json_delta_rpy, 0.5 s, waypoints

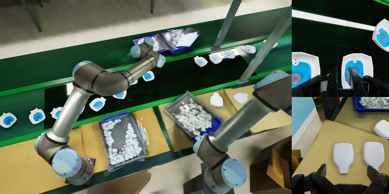R 492 -765 150, -26 35 -90, 76 65 4, 87. L 695 121 24, -26 28 -92, -32 88 36, 24. Camera -156 17 1065, 54 2 -84, 5 -100 1

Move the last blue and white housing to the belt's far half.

{"right": {"position": {"x": -0.5, "y": 0.2, "z": 0.1}, "rotation": {"roll": -0.1, "pitch": -0.1, "yaw": 0.0}, "grip": 0.99}, "left": {"position": {"x": 12.6, "y": -11.3, "z": 38.0}, "rotation": {"roll": -0.1, "pitch": -0.2, "yaw": 0.0}, "grip": 0.27}}
